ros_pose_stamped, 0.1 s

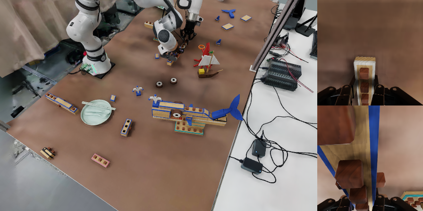R 430 -137 46, 0 65 -76, -100 -3 -3, 32. L 424 42 14, 0 -37 -93, 100 5 -2, 32. Camera 838 -1160 901, -28 50 -82, 88 48 -1
right_pose: {position: {x: 0.4296, y: -0.1374, z: 0.0462}, orientation: {x: -0.677, y: 0.651, z: 0.238, w: 0.249}}
right_gripper: {position: 0.0325}
left_pose: {position: {x: 0.4235, y: 0.0420, z: 0.0143}, orientation: {x: 0.677, y: 0.711, z: -0.137, w: 0.132}}
left_gripper: {position: 0.0317}

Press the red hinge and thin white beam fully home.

right_pose: {position: {x: 0.4271, y: -0.1399, z: 0.0432}, orientation: {x: -0.671, y: 0.654, z: 0.243, w: 0.251}}
right_gripper: {position: 0.0006}
left_gripper: {position: 0.0000}
